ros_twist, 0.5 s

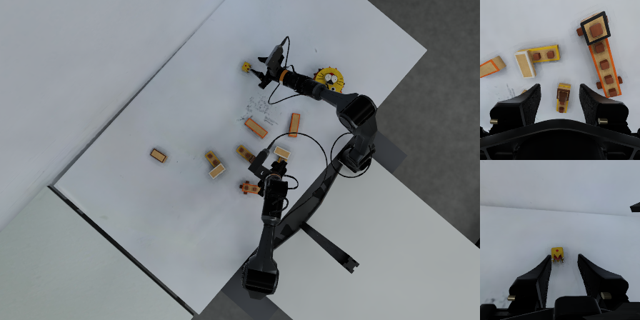R 514 -302 63, 85 12 -51, 15 -99 1, 47. L 203 -19 126, 11 -16 -98, -10 98 -17, 55. Camera 284 52 1340, 3 -3 -100, -75 -66 0

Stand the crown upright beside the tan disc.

right_twist: {linear: {x: 0.003, y: 0.009, z: -0.006}, angular: {x: 0.01, y: 0.00, z: 0.03}}
right_gripper: {position: 0.048}
left_twist: {linear: {x: -0.031, y: 0.084, z: -0.005}, angular: {x: 0.06, y: 0.13, z: 0.53}}
left_gripper: {position: 0.057}
